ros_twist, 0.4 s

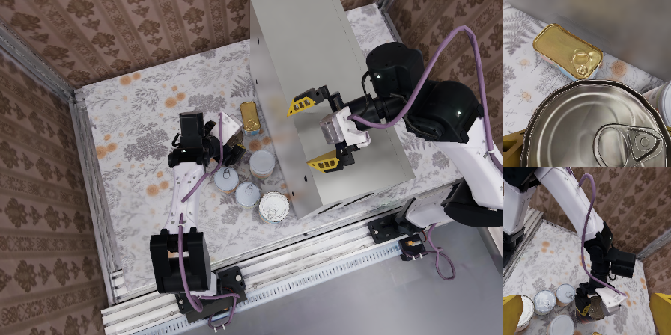R 233 1 446, 5 91 -41, 90 14 40, 93. L 386 114 119, 28 -60 -74, -88 -47 4, 74. Camera 76 153 1006, 23 -8 -97, -31 -95 0

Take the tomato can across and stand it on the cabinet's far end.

right_twist: {linear: {x: -0.004, y: -0.001, z: 0.004}, angular: {x: 0.01, y: -0.02, z: 0.03}}
right_gripper: {position: 0.093}
left_twist: {linear: {x: -0.137, y: -0.021, z: 0.290}, angular: {x: -0.13, y: -0.45, z: -0.31}}
left_gripper: {position: 0.033}
